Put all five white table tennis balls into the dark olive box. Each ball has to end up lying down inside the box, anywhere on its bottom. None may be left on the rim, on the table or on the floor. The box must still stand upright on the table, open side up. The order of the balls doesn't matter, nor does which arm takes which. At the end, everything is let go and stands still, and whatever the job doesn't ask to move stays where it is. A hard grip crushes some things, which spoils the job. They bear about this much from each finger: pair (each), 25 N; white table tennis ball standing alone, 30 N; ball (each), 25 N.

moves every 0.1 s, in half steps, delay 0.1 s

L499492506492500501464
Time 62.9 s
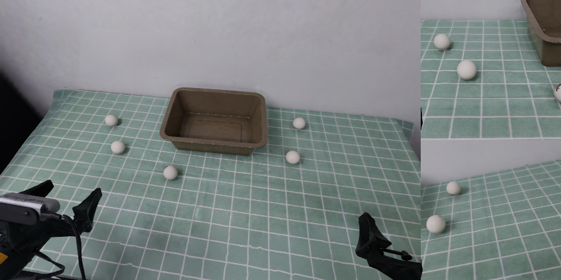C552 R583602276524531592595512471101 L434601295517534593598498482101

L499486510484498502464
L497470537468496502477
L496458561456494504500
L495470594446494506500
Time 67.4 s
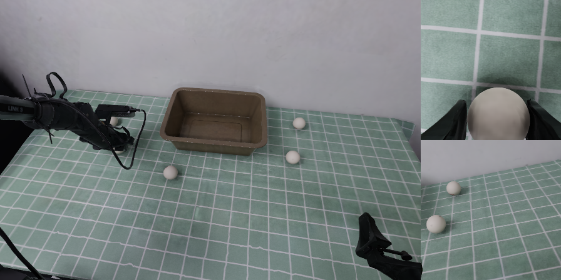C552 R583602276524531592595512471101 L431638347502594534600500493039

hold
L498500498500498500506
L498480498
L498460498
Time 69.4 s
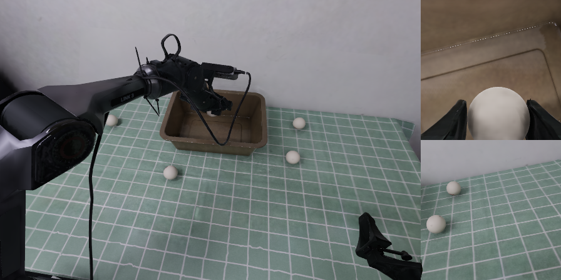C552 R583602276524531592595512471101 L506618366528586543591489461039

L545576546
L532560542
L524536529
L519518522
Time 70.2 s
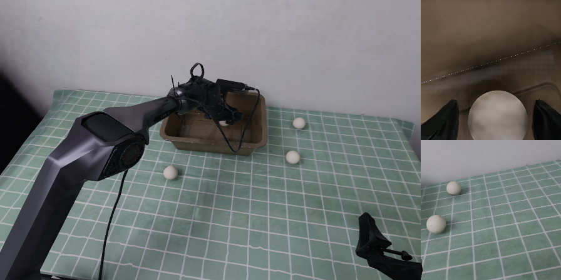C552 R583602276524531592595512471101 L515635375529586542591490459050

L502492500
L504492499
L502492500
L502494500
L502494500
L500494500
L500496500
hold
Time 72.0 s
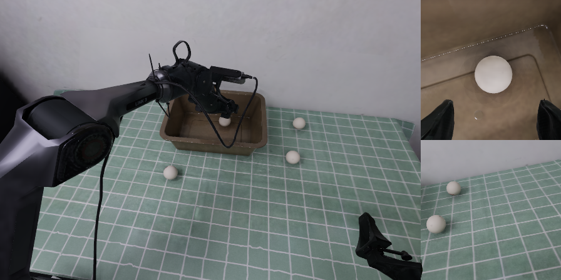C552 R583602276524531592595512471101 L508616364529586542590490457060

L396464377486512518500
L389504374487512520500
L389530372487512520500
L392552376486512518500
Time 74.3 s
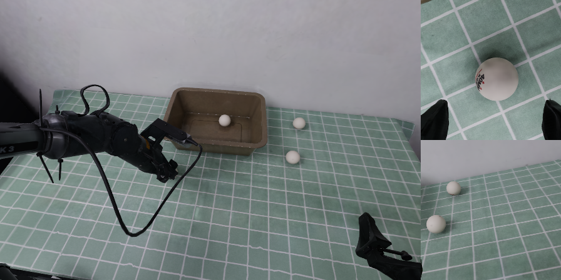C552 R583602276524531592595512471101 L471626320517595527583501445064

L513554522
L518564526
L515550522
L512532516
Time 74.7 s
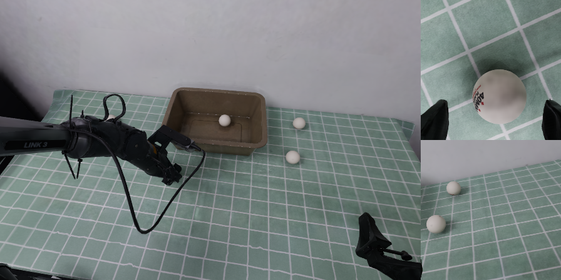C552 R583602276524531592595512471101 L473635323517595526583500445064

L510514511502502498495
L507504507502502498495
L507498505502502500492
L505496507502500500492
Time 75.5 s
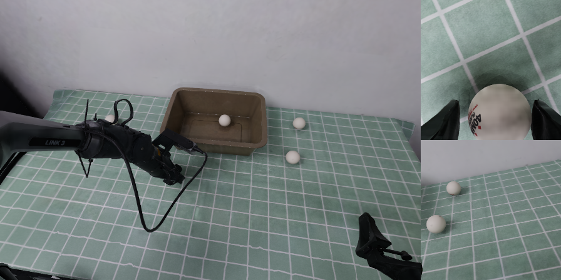C552 R583602276524531592595512471101 L474638324517595526583500445047

L500498502500500500492
L500498502500500500492
L500498502500500500494
L500500500500502500495
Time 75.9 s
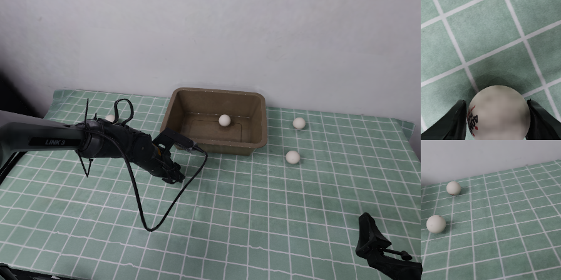C552 R583602276524531592595512471101 L474638325517595527583500445039

hold
hold
L500478498500500500506
L499456496
L507404505501498496500
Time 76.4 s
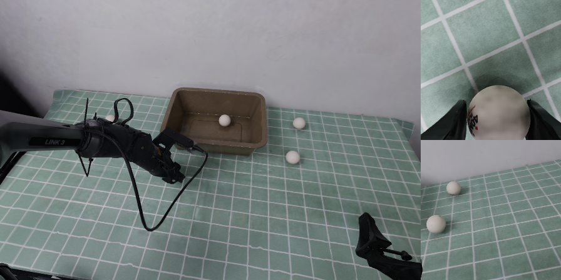C552 R583602276524531592595512471101 L474637325517595527583500444039

L512362516503494494500
L537354547507490489500
L553366575508486485500
L571414603510484482500
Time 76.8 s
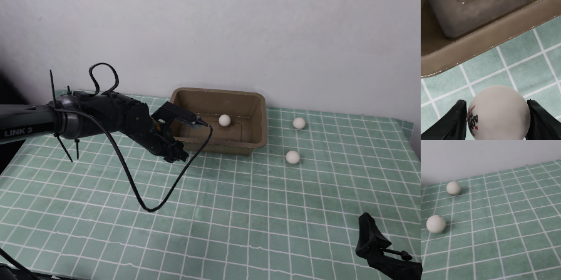C552 R583602276524531592595512471101 L479617330522593531584498446039

L583456618510482482500
L583524618508482483500
L580570612506482483500
L568598595506488487500
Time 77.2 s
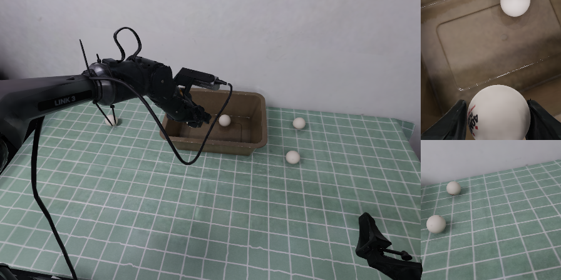C552 R583602276524531592595512471101 L492611350527588539589493454039

L560604582507492489500
L547586562505496493500
L539570549503496494500
L531542534503498494500
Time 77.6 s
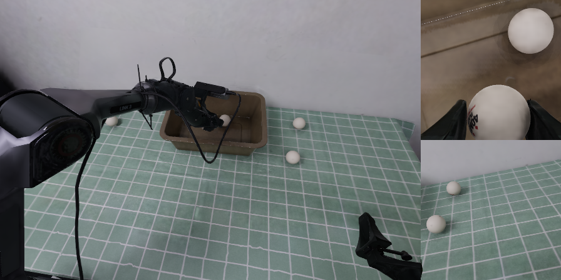C552 R583602276524531592595512471101 L500630363528587541590491458039

L523526523503498494500
L516508514503498495514
L513498508503498495512
L511492505501498496507
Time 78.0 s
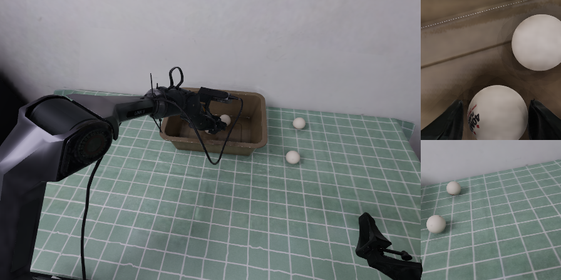C552 R583602276524531592595512471101 L502636366529586542590490458047

L508492503
L506494503
L504496501
L504496499
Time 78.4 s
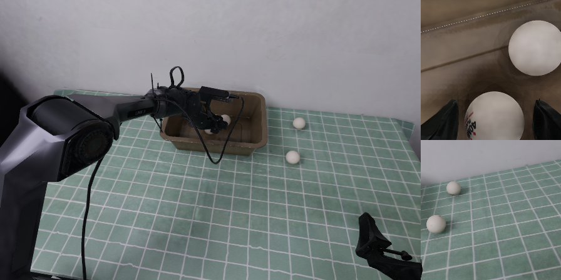C552 R583602276524531592595512471101 L503635366529586542590490459050

L504496499
L504498501
L502498502
hold
hold
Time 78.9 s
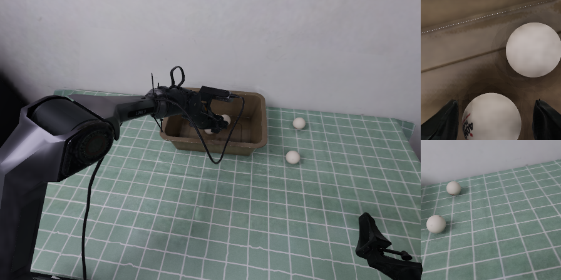C552 R583602276524531592595512471101 L504635366530586542591489459050

hold
L498478500
L498454498
L481408497500496502500
L467368495499492504500
L419374495499486506514
L372398498497482508514
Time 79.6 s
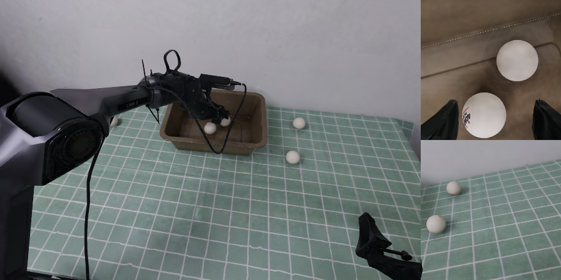C552 R583602276524531592595512471101 L503621366530585543591488461054

L328452498495476511508
L308496497494472513500
L305522491492472515500
L311528494494472515500
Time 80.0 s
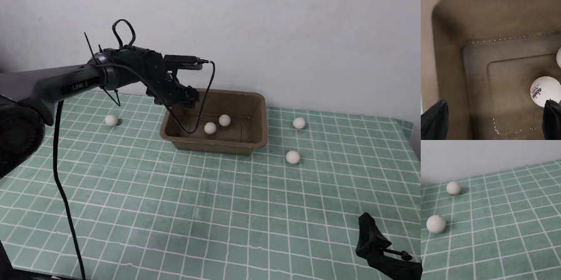C552 R583602276524531592595512471101 L478611366520587545596490476064

L314526498498474512500
L314524500500474512500
L314526502500476512500
L318528501500476512500
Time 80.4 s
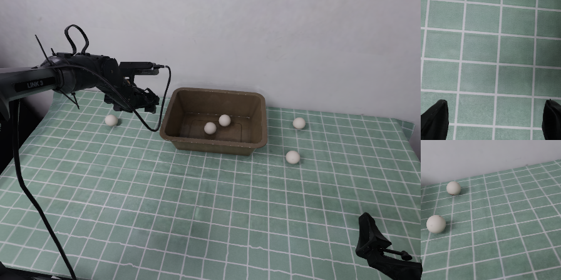C552 R583602276524531592595512471101 L448616366508589545600495492064

L339536507499482510500
L360544510499486508500
L407548511497492505500
L445550510496496503500
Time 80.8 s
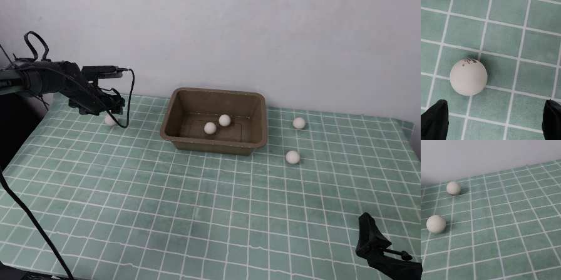C552 R583602276524531592595512471101 L422621368499588547600499504064

L476534503
L492516503
L496504501
hold
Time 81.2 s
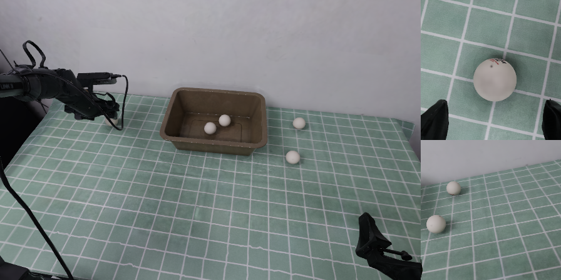C552 R583602276524531592595512471101 L418626369498589545600500506064

hold
hold
hold
L497518508
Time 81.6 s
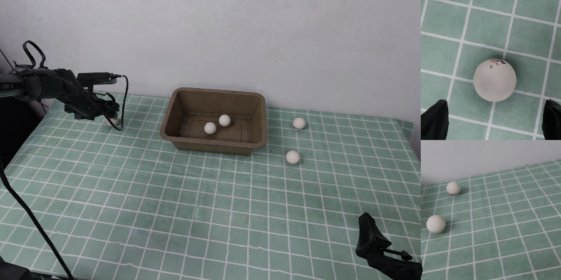C552 R583602276524531592595512471101 L418626369498589545600500505064

L497534521
L496552531
L497560537
L498546531
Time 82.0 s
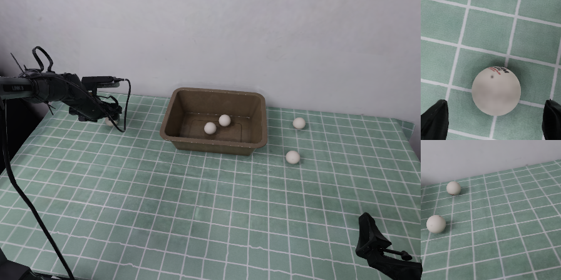C552 R583602276524531592595512471101 L417632372498589545600500505064

L499530520
L500514512502500500495
L501506510502500500495
L501502506502500500492
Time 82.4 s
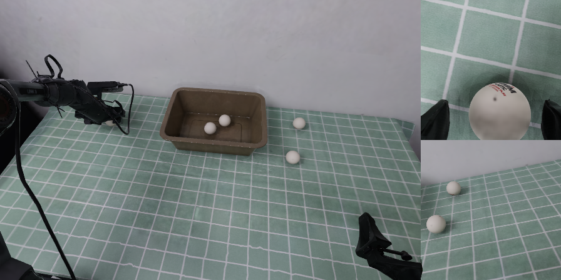C552 R583602276524531592595512471101 L417638375498589545600500505062

L503500504500500500492
L502498502500500500492
L502498502500500500492
L500500500500500500492
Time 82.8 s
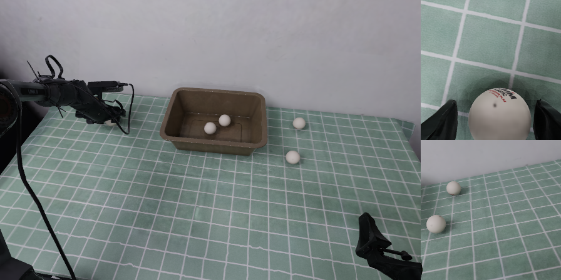C552 R583602276524531592595512471101 L417638376498589545600500505050

L500500498500500500492
L500500498500500502492
L500500500500500500492
L500500498500500500494
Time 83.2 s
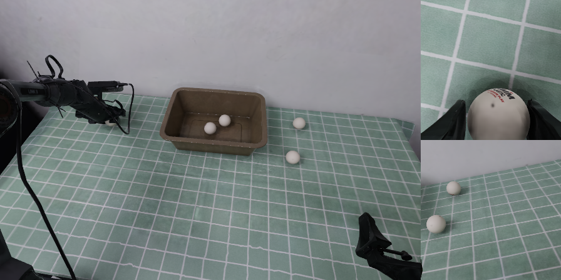C552 R583602276524531592595512471101 L417638376498589545600500505040

L500500498500500500495
hold
L501482490498500500495
L501464480500500500506
L514428456498502500500
L528400438498504498500
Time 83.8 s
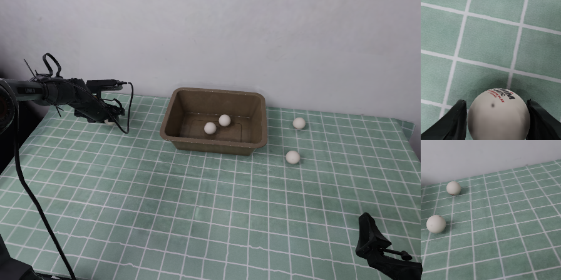C552 R583602276524531592595512471101 L417634375498589546600500505039

L571400431495506497500
L610412434495508495500
L643440441493510491500
L656460446491512491500
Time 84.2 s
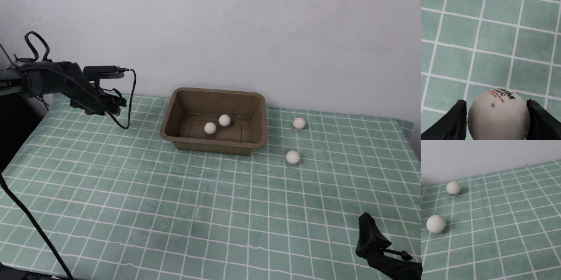C552 R583602276524531592595512471101 L429618367501588547600498501039

L661474451491512491500
L662478457493512491500
L660472463494512489500
L661470467494512489500
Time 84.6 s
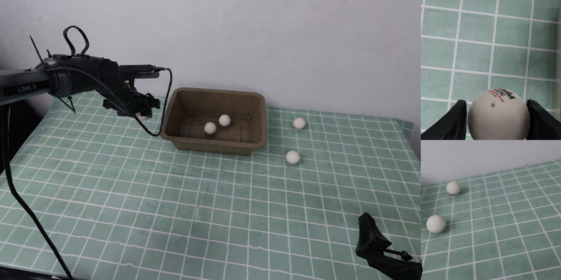C552 R583602276524531592595512471101 L456614360509590543600493493039

L661474467495512491500
L661480467493512491500
L660498471493512493500
L660510477493510493500
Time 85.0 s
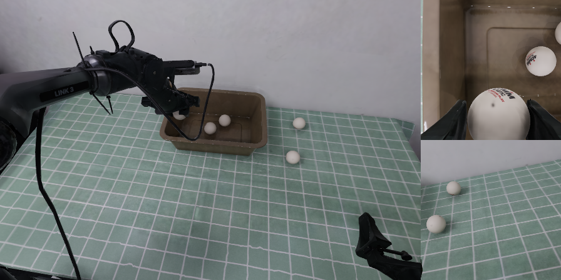C552 R583602276524531592595512471101 L484609356519589541598486485039

L649542495493508495500
L637570509493508495500
L600592524495506497500
L570604535
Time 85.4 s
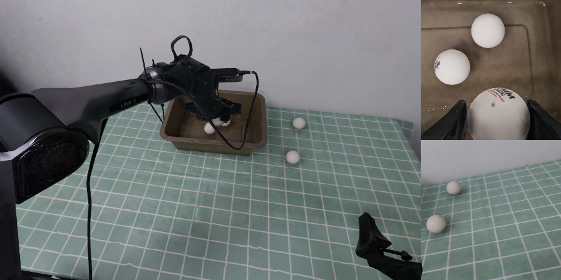C552 R583602276524531592595512471101 L510616355525589537596482478039

L544590538
L532572538
L522546527
L515526522
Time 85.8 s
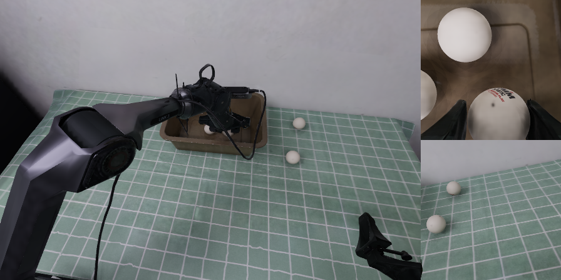C552 R583602276524531592595512471101 L517632360524590535596483478039

L510510513502498498514
L507500509502498498512
L505496505502500498507
L503494504
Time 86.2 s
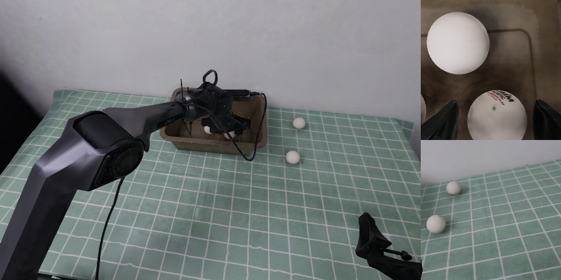C552 R583602276524531592595512471101 L518635361525590536596482478050

L501496504
L501496504
L502498502
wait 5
R497492506494498501463 L495482493
R494484513486494502463 L488464484
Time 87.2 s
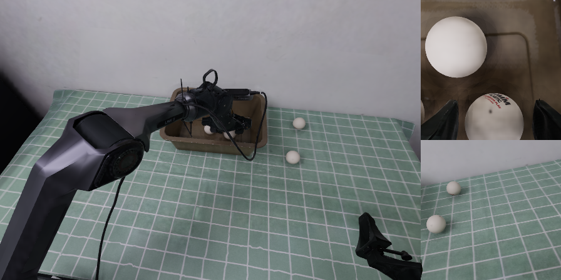C552 R583602276524531592595512471095 L518635362525590536596482478050

R487466540472488502476 L463428465500500502500
R481452565460480504495 L440398450503500504500
R476460598450476501500 L403396441507500507540
R472472619446474502500 L375408441510500511540
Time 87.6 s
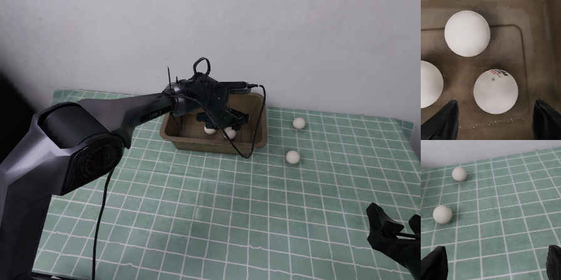C552 R581597283517547587597509476065 L514623356526589537596482478058

R466506634445474500500 L347436449512500512536
R463530641447474497500 L338452456514502514516
R458558635451474495500 L335464461516502514506
R455574627453474495500 L335470463518504514500
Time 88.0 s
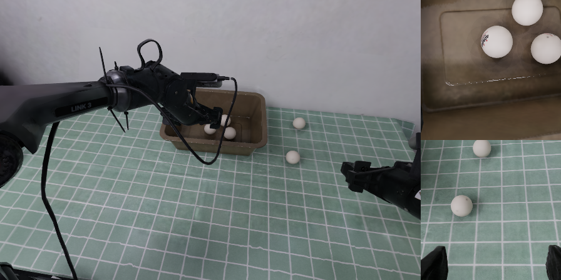C552 R575597305505572570599506488065 L490611347521588543597488477100

R453592614457476494500 L335472463518504514500
R452602604461476493500 L335472461516504514500
R453600581467480495500 L354474464512504512500
R459592564471484496500 L372478466509502509500
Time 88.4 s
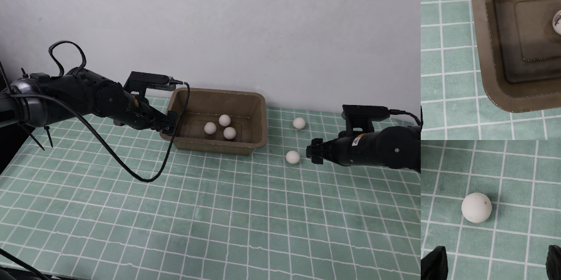C552 R568613324499587550600502499065 L463605341516585551597497475100

R469568541479488497500 L409486472505502505500
R480546527485490496500 L438492478
R488524512492494497500 L468498486
R493510505 L486504488
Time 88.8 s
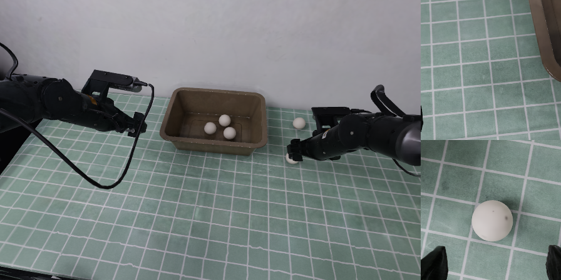C552 R564624331497592539600501505065 L449601338514583554597501474100

R496502501 L494508489
L494508489
L495508491
L497508490
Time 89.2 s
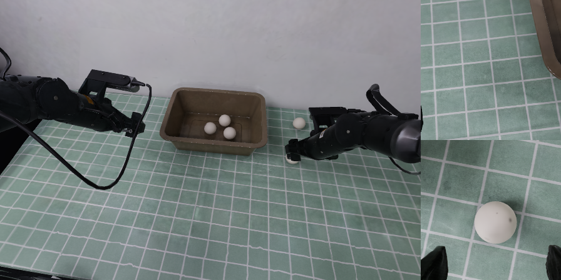C552 R563625331497592538600501506065 L448601338514583554596501473100

L497506492
L499504494
L499502496
L499502496
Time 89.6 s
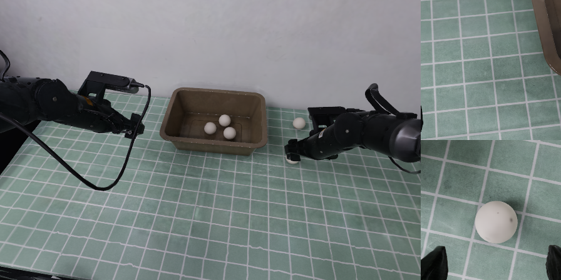C552 R563625331497592538600500506065 L448601337514583553596500474100

hold
hold
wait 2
R499518510
R497538519
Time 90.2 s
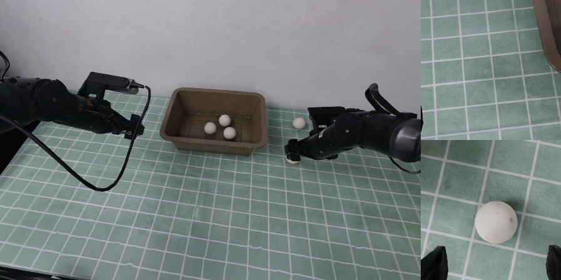C552 R563625331498593538600500507065 L448602337514584553596500474100

R496558529
R495566537
R497550535506500501500
R498532527506500501500
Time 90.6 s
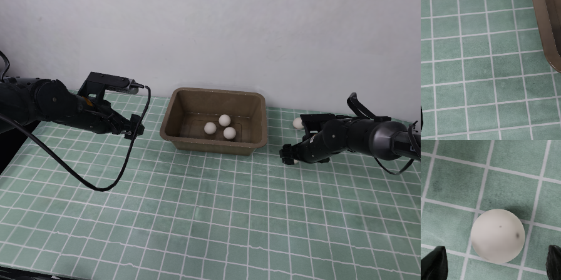C552 R563635334498593536600500507065 L448602337514584553596500474100

R499514518506500501495
R498504514506500501495
R500500512506500501492
R499498510504500501492
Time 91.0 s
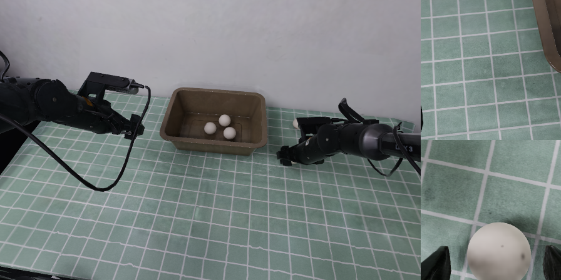C552 R562639336498593536600500507059 L448602337514584553596500474100

R499496508504500501492
R499496506504500501492
R501496506504502501492
R501498506502502500492
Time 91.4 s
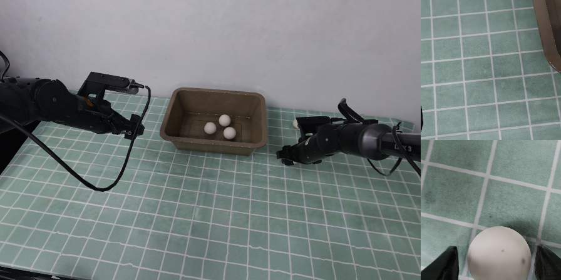C552 R562639336498593537600500508048 L448602337514584553596500474100

R500498502502502500492
R500500500500502500492
R500500500500500500493
R500500500500498500495
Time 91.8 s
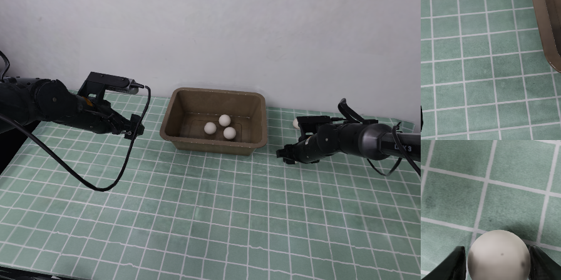C552 R562638337497592538600500507039 L448602337514584553596500474100

R500500500500498500495
R500478498500500500495
R500454498500500500506
R492404501502500502500
